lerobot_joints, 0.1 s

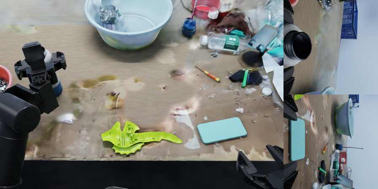R joints 28 -13 -55 -158 -44 57 25, 375 -346 119, 94 23 -25, 23 -97 -2, 82. L joints -43 25 -9 -105 57 56 55, 685 332 176, 90 33 -29, 34 -94 0, 82. Camera 1 7 863, 60 -3 -80, -1 -100 3
{"right_j1.pos": 28.5, "right_j2.pos": -13.3, "right_j3.pos": -54.6, "right_j4.pos": -157.7, "right_j5.pos": -44.4, "right_j6.pos": 57.3, "right_j7.pos": 25.3, "right_grip.pos": 100, "left_j1.pos": -42.7, "left_j2.pos": 25.4, "left_j3.pos": -8.9, "left_j4.pos": -105.1, "left_j5.pos": 57.2, "left_j6.pos": 56.1, "left_j7.pos": 54.6, "left_grip.pos": 100}

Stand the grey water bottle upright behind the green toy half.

{"right_j1.pos": 28.5, "right_j2.pos": -13.3, "right_j3.pos": -54.6, "right_j4.pos": -157.7, "right_j5.pos": -44.4, "right_j6.pos": 57.3, "right_j7.pos": 25.3, "right_grip.pos": 100, "left_j1.pos": -42.7, "left_j2.pos": 25.4, "left_j3.pos": -8.9, "left_j4.pos": -105.1, "left_j5.pos": 57.1, "left_j6.pos": 55.9, "left_j7.pos": 54.4, "left_grip.pos": 79}
